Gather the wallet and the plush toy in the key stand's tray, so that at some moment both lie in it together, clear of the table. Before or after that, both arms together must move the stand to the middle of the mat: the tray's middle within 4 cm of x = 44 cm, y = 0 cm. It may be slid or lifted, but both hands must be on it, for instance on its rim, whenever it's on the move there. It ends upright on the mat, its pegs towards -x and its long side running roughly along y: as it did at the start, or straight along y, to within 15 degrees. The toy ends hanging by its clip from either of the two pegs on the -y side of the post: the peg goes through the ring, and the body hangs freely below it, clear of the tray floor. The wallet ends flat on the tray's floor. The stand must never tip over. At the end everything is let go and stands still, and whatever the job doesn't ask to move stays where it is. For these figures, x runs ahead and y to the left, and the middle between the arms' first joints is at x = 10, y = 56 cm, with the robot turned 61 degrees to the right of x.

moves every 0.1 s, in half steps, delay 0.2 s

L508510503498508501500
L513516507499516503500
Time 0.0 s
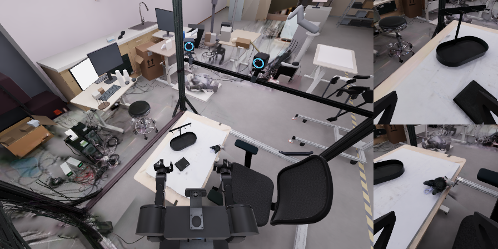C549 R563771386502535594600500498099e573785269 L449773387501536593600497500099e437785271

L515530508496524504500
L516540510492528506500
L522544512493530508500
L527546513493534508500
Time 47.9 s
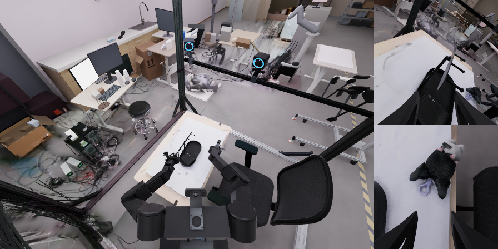C549 R559797423518585550587510452042e588748339 L470769406528522594586451486043e398752316

R516532510496506502500 L500488496505512515500
R514528506496508500500 L503488496504512512500
R513520500496506502500 L504492496501508506500
R508512498 L502494495503512514496
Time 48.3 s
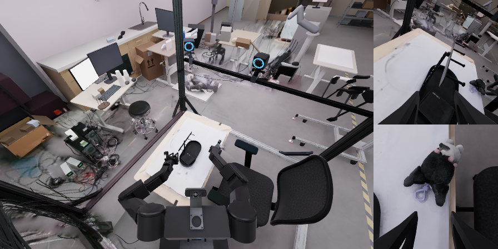C549 R561801426519585549586510451042e586748340 L471770405533524591589460478043e395747317

R508508498 L502492490506520526500
R509508495 L494492492507522532500
R509508495 L494492492507522532500
R507508496 L498494492505522529500
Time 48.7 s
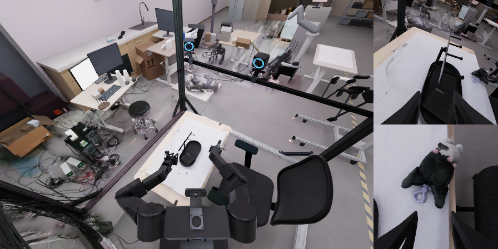C549 R561802426518585549586510450042e585748340 L470769404539527588591476467040e391741319

R507508496 L496496493505520527500
R505506497 L496496496504516525500
R503506496 L497498495504514521500
R503504496 L501498497503508510500e496494497
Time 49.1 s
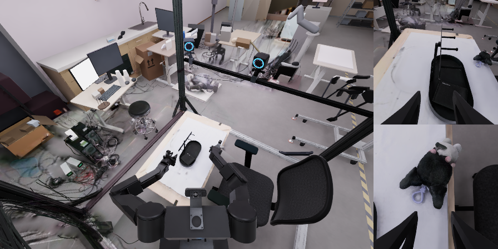C549 R561802426518585549586510450042e586748340 L469768402546533583588495453040e387734320

Le500504496
hold
hold
hold
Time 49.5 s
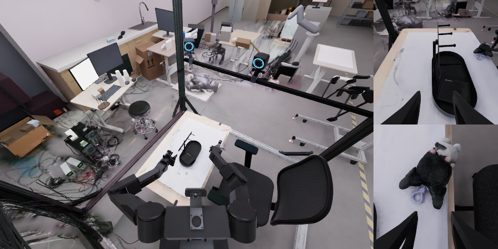C549 R561802426518586549586510449042e586748340 L469768402547534581586500450040e386731321

hold
L503504496
L503504496
hold
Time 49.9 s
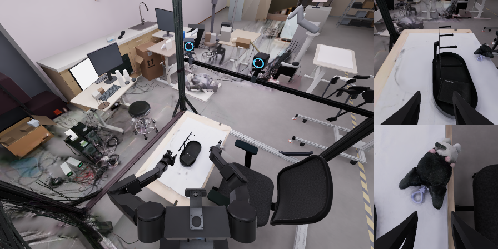C549 R561802426518586549586510449042e586748340 L469768402547534581587500450040e386732321

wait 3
R504516504
R510534511499502498500
R516550510496504497500
R512558510496504500500
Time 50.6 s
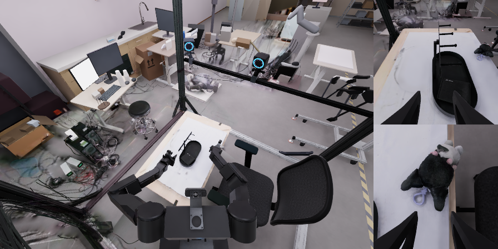C549 R563804428519585550586511450042e584749340 L469768402547534581587500450040e386732320

R510548511496504500492
R513542509496504500492
R508522507
R505502506
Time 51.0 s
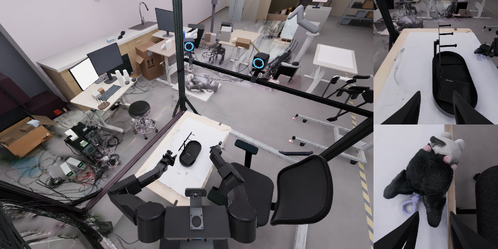C549 R564814429519586548586510449034e581750341 L469768402547534581587500450040e386732320

R498490510502500499466
R496490509502500499466
R496494506500500500480
R496498502500500500483
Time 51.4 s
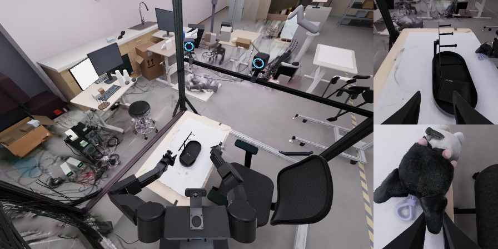C549 R565815430519586548585510448017e580750342 L469768402547534581587500450040e386732320

R501498502500500500485
R500498500500500500485
R501498502500500500485
R502474499500498500490
R502448495500496500490
R493422499504490500490
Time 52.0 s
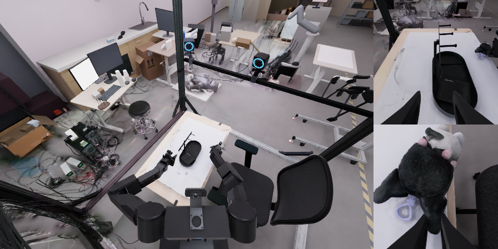C549 R564814429519587545584510447015e581749342 L469768402547534581587500450040e386732320

R491414500505486497490
R462424504505482497490
R437436503506478499490
R421464499504478500490
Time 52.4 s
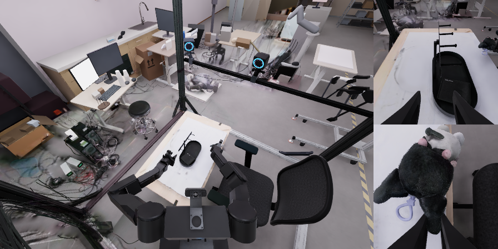C549 R562801428515587546587510452015e585746342 L469768402547534581587500450040e386732320

R420484498504478498490
R420494498500480500490
R414492499500480500490
R418490501502482499490
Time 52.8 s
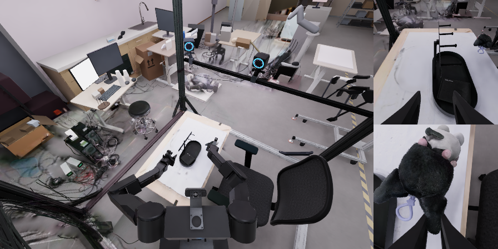C549 R548797428509587548593511464015e583744344 L469768402547534581587500450040e386732320

R420494500502482499490
R420500498500482500490
R425504498499482498490
R432506498499484498490
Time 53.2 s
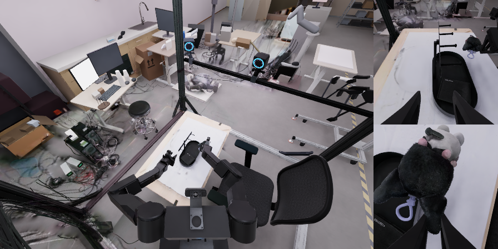C549 R532795428501587549596513475015e575744347 L469768402547534581587500450040e386732320

R438510498499486498490
R449514497499488498490
R458516497499490498490
R467514497499492498490
